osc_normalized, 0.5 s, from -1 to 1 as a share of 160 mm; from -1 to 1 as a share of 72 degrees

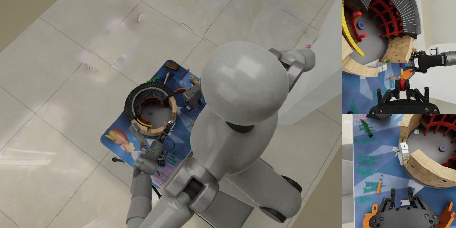R 235 -127 84, 5 64 -77, 100 -7 0, 26. L 238 30 153, 22 -80 -55, -11 -58 81, 12. Camera 14 285 1431, 19 -23 -95, -78 -63 0

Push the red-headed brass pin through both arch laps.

[0.000, 0.000, 0.000, 0.000, 0.000, 0.000, 0.25, -0.107, -0.197, -0.477, -0.170, 0.035, 0.117, 1.00]
